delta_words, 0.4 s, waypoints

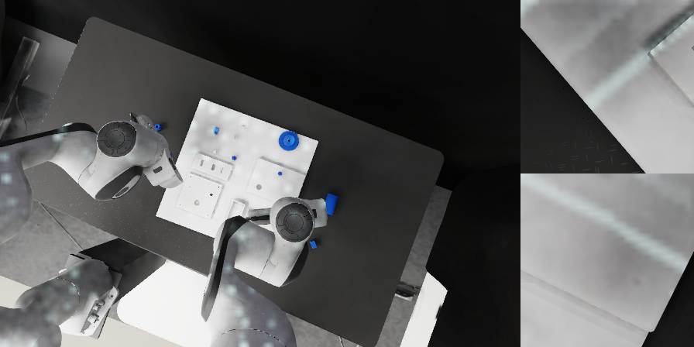R 68 824 -68, 3 100 -1, 99 -3 10, 60. L -268 832 93, 0 100 1, 48 1 -88, 15. Camera 910, 0 100 5, 100 0 0

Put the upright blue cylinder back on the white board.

R right 92 up 8 near 129 ccw 14 tipleft 2 close 1 L right 156 up 7 near 72 tipnear 1 ccw 1 close 15
